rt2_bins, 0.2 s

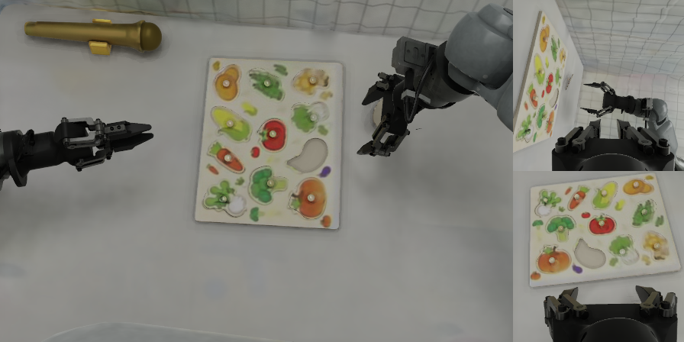R 518 -158 83, -2 35 -94, 100 -3 -3, 86. L 435 163 178, 31 -95 -4, 14 1 99, 25. Camera 105 -37 1086, 31 4 -95, 12 -99 0

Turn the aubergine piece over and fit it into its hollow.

0 137 114 127 130 129 107 8 128 128 128 128 128 128 186
